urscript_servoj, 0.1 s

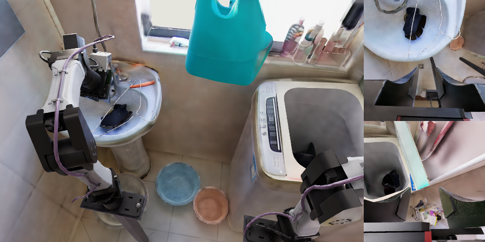R joints -75 78 109 -63 -41 -47, 173 -554 909, 81 -44 -39, -29 -88 38, 69. L joints 25 82 76 -57 12 21, 292 379 673, 49 0 -87, 0 -100 0, 40. Camera -200 -7 1288, 58 12 -80, 19 -98 0
servoj([-1.3014, 1.3649, 1.9075, -1.0936, -0.7200, -0.8168]) # right
rq_move(53) # right
servoj([0.4284, 1.4251, 1.3209, -1.0021, 0.2065, 0.3731]) # left
rq_move(138) # left

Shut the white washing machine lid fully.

servoj([-1.1736, 1.3785, 1.8263, -0.9117, -0.5850, -0.7413]) # right
rq_move(51) # right
rq_move(137) # left
